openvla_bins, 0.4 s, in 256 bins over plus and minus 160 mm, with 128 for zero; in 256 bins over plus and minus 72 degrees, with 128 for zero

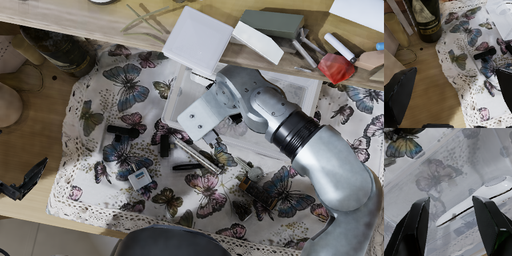R 56 -36 750, -6 17 98, -59 -80 10, 40. L -270 34 671, 43 -61 67, 86 51 -8, 82. Camera 832, 0 -15 -99

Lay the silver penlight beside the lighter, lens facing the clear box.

112 151 124 128 132 68 110 128 128 128 128 128 128 255
